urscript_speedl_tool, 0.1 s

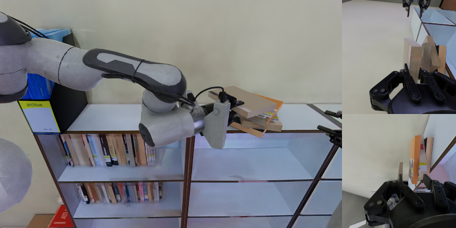R 508 318 517, -68 -1 74, 0 100 1, 55. L 235 292 558, 87 0 49, 3 100 -6, 24. Camera 715, 0 50 87, 100 -1 0

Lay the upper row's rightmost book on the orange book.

speedl(in_tool([0.000, 0.000, 0.000, 0.00, 0.00, 0.00]), a=5) # right
rq_move(95) # right
speedl(in_tool([-0.002, 0.015, 0.069, -0.01, 0.04, 0.08]), a=5) # left
rq_move(255) # left
